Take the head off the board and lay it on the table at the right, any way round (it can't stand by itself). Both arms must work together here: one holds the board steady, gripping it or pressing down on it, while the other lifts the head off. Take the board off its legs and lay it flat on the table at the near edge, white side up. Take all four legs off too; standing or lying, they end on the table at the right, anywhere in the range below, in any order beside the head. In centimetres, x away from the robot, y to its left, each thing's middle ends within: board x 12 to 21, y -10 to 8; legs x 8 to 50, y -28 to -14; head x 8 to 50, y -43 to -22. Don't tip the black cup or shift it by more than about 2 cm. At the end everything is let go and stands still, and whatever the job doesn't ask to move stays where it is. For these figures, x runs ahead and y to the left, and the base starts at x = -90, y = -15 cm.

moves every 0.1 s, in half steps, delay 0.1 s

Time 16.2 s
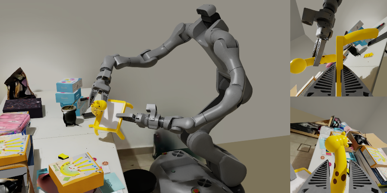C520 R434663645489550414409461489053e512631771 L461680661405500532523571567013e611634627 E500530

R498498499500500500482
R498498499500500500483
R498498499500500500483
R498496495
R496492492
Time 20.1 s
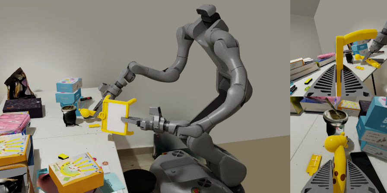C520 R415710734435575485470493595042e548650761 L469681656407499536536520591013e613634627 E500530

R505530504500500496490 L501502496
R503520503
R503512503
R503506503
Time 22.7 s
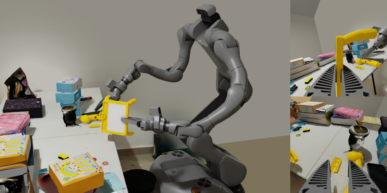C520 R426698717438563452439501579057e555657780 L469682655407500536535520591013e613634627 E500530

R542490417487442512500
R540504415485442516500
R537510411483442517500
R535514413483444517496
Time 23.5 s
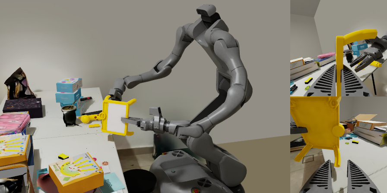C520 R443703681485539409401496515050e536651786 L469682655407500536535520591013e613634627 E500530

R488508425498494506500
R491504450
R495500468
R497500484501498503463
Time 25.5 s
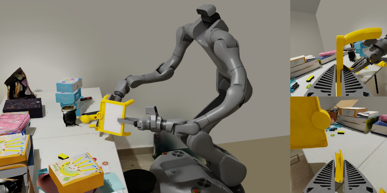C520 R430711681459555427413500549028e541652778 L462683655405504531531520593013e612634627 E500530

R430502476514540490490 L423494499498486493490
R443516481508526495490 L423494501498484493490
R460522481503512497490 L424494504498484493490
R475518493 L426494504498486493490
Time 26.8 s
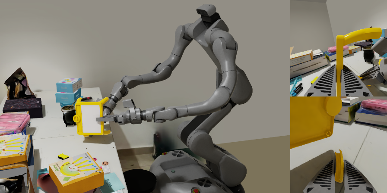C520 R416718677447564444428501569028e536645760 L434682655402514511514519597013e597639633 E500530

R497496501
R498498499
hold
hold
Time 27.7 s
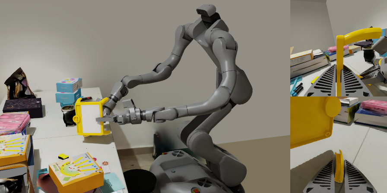C520 R415717677447564445428500569035e536645760 L434682654402514511513519597013e597639633 E500530

R503496499
R506486502
R509476505
R527462508496496499500
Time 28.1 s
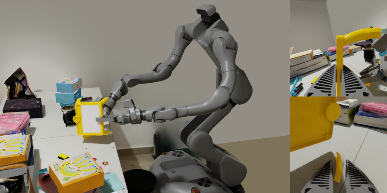C520 R415714677446563445428500570042e536646761 L434682654402514511513519597013e597639633 E500530

R543450510494490500500
R574458498482480502506
R601470482473470503506
R612484474470464506506
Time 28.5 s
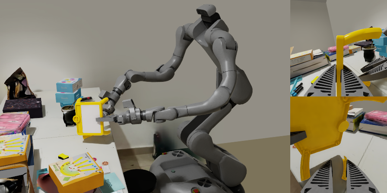C520 R426703676452557433421505561045e542651768 L434682654402514511513519597013e597639633 E500530

R613490467470464506500
R580506457477472504500
R547520449484482503500
R518524441492490499500
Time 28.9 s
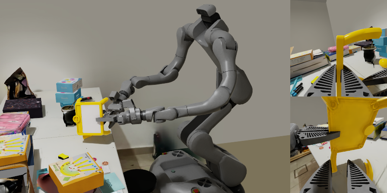C520 R443702668467541415409511541049e548655777 L434682654402514511513519597013e597639633 E500530

R495518440
R489508455
R493502474
R499502487499500502464
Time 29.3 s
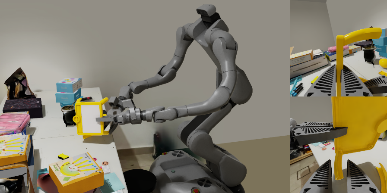C520 R443705659469539413408513538049e544652771 L434682654402514511513519597013e597639633 E500530

R501502492499500502463
R502502494500498500483
R501502496502498501486
R504502501502500501486
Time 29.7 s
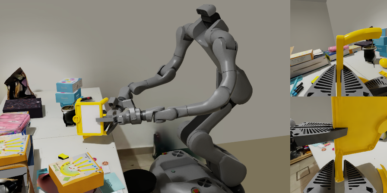C520 R443705657469538413408512538028e544652770 L434682654402514510513519597013e597639633 E500530

R504504508500500500486
R507506522
R510510536
R502512552503504499490 L500498496
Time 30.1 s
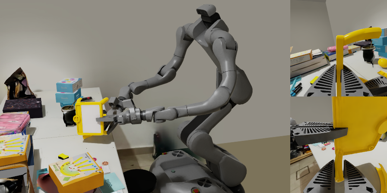C520 R443706660469538413408511538028e544653771 L434683656402514512515519597013e597639633 E500530

R491516563508508496490 L499498485
R453518574519518494490 L498500476496496500490
R413514585527530495490 L501504475494496500490
R406500569530532494490 L501508481487498501490
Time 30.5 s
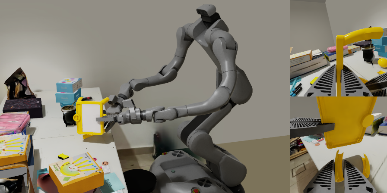C520 R437708672462546420412510547028e545654775 L434682655402514511514520597013e597639633 E500530

R394494567530536494490 L502510477478500500490
R402502555525530496490 L502512473470502500490
R415516545518522496490 L502514467465502502490
R443534532510512497490 L503518465466502500490
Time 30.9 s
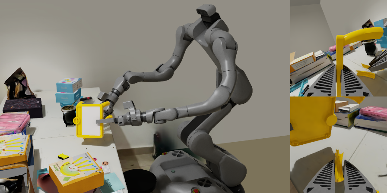C520 R417711686448562441425502567028e539650770 L435685651402516509515537592013e596637631 E500530

R463538518504504500490 L501514468468502501490
R481530510 L499508474476502502490
R492516505 L500506483485502501490
R497506501 L498498493493500502490
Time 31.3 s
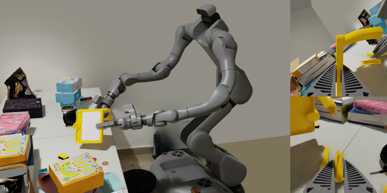C520 R411717690447564445428500569028e534647767 L435689645402517508516554582013e595636629 E500530

hold
hold
hold
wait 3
R500500500500500500517
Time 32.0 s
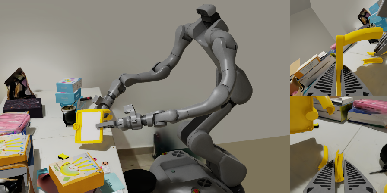C520 R411718690447564445428500569028e533647767 L435688645402517507515556581013e595635629 E500530

R500498500500500500517
R500498500500500500513
hold
R503484503
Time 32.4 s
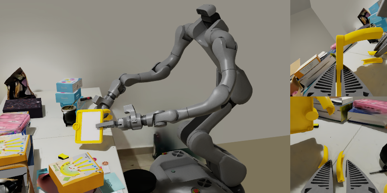C520 R411717690447564445428500569042e534647767 L435688645402517507515556581013e595635629 E500530

R508472507
R526450510496496499500
R541432511492494499500
R562418495483484500500
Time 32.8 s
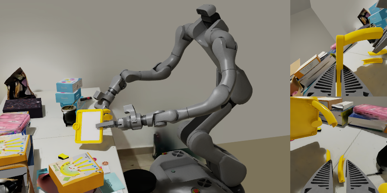C520 R413708690447563443427500568042e536648770 L435688645402517507515556581013e595635629 E500530

R584416476475476499500
R590416472470472501506
R596414466466470500506
R595416463466470500506
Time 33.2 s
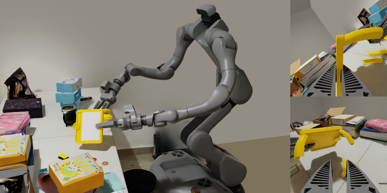C520 R429688684458549423416512553046e541653779 L435688645402517507515556581013e595635629 E500530

R592416460468470501500
R566442450476476502500
R540464438480484501500
R524484424487488500500 L501504503
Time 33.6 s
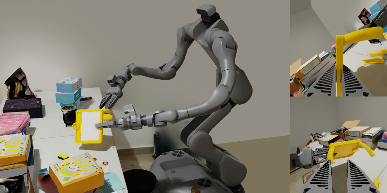C520 R441676677471534410409518536049e544654783 L435688643402516506514557581013e595635629 E500530

R520492413490490498500 L503504516
R518490428492492499500 L502502535503508499490
R500500500500500500500 L500500500500500500490 B500500500
R500500500 L500500500
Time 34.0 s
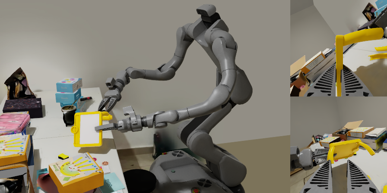C520 R440677671472531409408519534048e542653779 L435689636401517501511558581013e595635629 E500530

R505500498 L500502506
R508502496 L500502504
R507500494 L500500504
R507500494 L500500504
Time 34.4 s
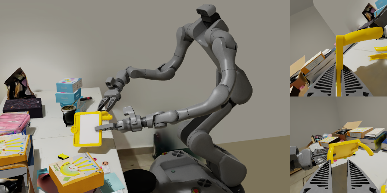C520 R440677671472532409408519535049e542653780 L435689637401517501511557581013e594635629 E500530

R509498499 L500500506
R512496502 L500500506
R521488501496494499500 L500500504
R530482500494490498500 L500500504
R526480488494488500506
R523480472493486502506
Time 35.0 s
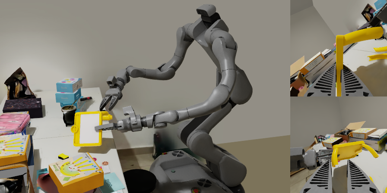C520 R443674671476530408407520530051e542653780 L434689638401517502512557581013e594635629 E500530

R511494453494490500500
R498502442496494499500
R494506442498498499493
R489506449499500502493
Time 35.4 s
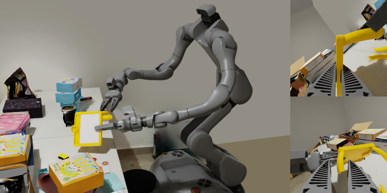C520 R445674662482527405405521524053e539651777 L435689638401517502512557581013e594635629 E500530

R494506464
R495502479
R497502490500500500466
R500502494500500500466
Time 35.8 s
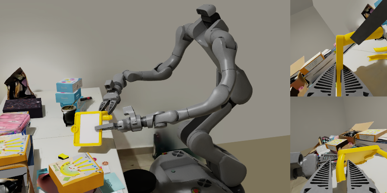C520 R443675656481527406405520525038e537650772 L435689638401517502512557581013e595635629 E500530

R509500493498498499483
R509500493499498497484
R509504499499498497484
R511506504
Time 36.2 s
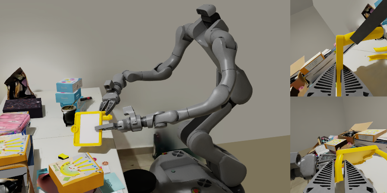C520 R442676656480527406405520525029e537650772 L435689638401517502512557581013e595635629 E500530

R515516518
R517524530
R512542547505502498490 L500498496
R509556561510508497490 L499496487
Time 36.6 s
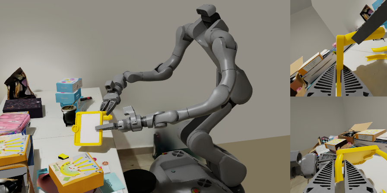C520 R443677659480526406405519525029e539651774 L435690640402518504513557581013e595635629 E500530

R490580584523524496490 L503494486
R478588594533536497490 L510498491500500500490
R476590598537540497490 L531500497501508503490
R473592601539544498490 L548500498502514505490
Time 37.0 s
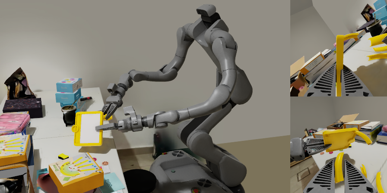C520 R439692676463543417412513546029e548655780 L436688638401516504513557581013e596635628 E500530

R477590590533538497490 L564506494502516505490
R488588572525528496490 L573506493502518505490
R493578548514516497490 L575508494502518505490
R500572530505506498490 L571508492502518505490
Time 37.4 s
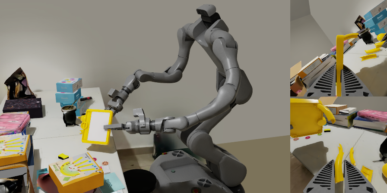C520 R432708694445558440427501568029e555657779 L448687638402511516520557580013e602632625 E500530

R501548515 L551506494501514503490
R500528511 L533504493501508503490
R500514506 L517502495
R502508507 L506504496
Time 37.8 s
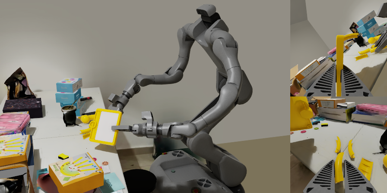C520 R432716696445559441428501569029e557657779 L457688637404509525525557578013e604631624 E500530

R502504507
R500504506
R500504504
R500504504
R500502504
hold
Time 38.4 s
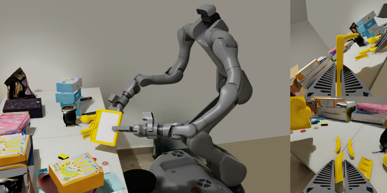C520 R432717696445559442428501569029e557657779 L458688637404509525525556579013e604631624 E500530

hold
hold
hold
R501500498500500500516
R501498498500500500516
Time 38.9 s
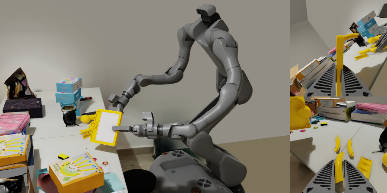C520 R432717697445559442428501569030e557657779 L458688637404509525525556579013e604631624 E500530

R500498500500500500513
R500498500
R505484504
R510470508
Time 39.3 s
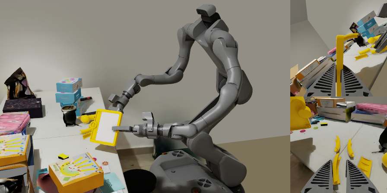C520 R433716697445559442428501569042e557657780 L458688637404509525525556579013e604631624 E500530

R518440503495490502500
R525416495492482505500
R525396473484468515508
R527386450475456521508
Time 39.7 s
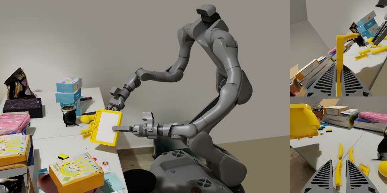C520 R436702696449554434421501562044e556657785 L458688637404509525525556579013e604631624 E500530

R521382444474450524510
R516384440474450524507
R497412433477462521500
R487440425484472515500
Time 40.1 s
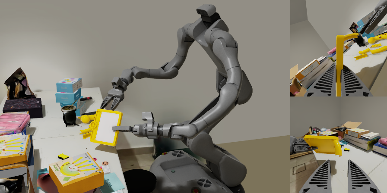C520 R442680683469533411405497532054e548655792 L458688637404509525525556579013e604631624 E500530

R486474418491484507493
R475494423496494505493
R482502444499498502495
R487496467
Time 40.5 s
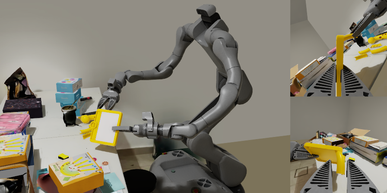C520 R439677669476527407403493523047e539652784 L458688637404509525525556579013e604631624 E500530

R494498483499500502466
R500498489499500502466
R500500494500500500483
R500500494500500500483
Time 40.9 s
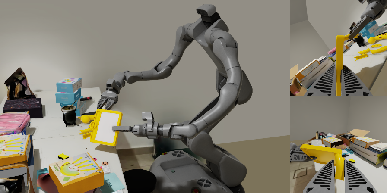C520 R437677667476527407403493523030e537651782 L458688637404509525525556579013e604631624 E500530

R503502499500500500483
R504506501
R509514516
R514522526
R518532539 L499496497
R521538546 L497494490
R517552547507508494490 L495490483
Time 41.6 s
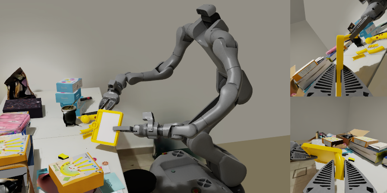C520 R439679672475525407403492524030e540653784 L459690639404510527528556578013e604631624 E500530

R514562542512516490490 L494488483
R503564531518530485490 L500504500487492500490
R497570526522540480490 L502514505477486500490
R497570518524544477490 L511534521464480499490
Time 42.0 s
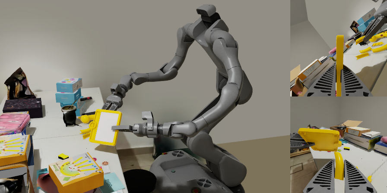C520 R439691680462537415408496539030e549656787 L457688637403509521522561576013e606631624 E500530

R500570513526546476490 L512542524453474500490
R501568509520538480490 L517546530449472500490
R500570504514530484490 L516546532447470499490
R500568504510518491490 L514544531449470500490
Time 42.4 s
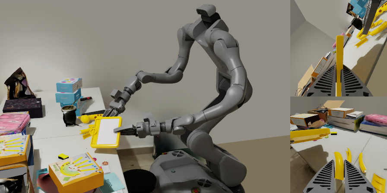C520 R437706685446556437424500565030e557657777 L459696642401512499510585552013e612636629 E500530

R503558497504506495490 L511540528448470502490
R499536497 L509540527448470502490
R499518497 L507540522451470501490
R498504495500500500515 L505548517463476501490
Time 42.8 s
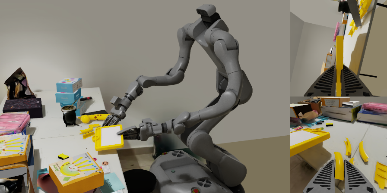C520 R437717685445560442428500569029e558656773 L462705648403506475501599517013e607648644 E500530

R499500497500500500515 L501556513474482501490
R501498498500500500512 L499554508485492501490
R501498498 L497548508
R505482504 L497534503
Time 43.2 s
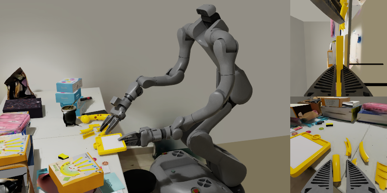C520 R437717685445560442428500569042e558656773 L463715649406500465500600500013e596654658 E500530

R510468508 L498520506
R521442518 L500510504501500498527
R531424531 L500508504501500498527
R535416539 L503504503501500498521
